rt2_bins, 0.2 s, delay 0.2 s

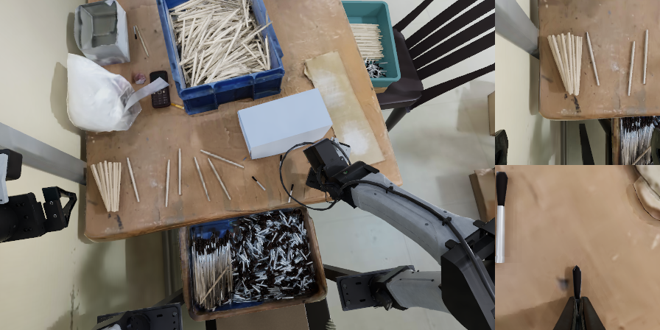R 311 -227 14, 31 -15 -94, -45 -90 -1, 4. L 276 359 295, 45 -1 -89, 1 -100 1, 98. Camera 150 12 760, 29 -4 -96, -15 -99 0

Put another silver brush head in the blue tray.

0 114 138 150 126 132 127 255 128 128 128 128 128 128 0
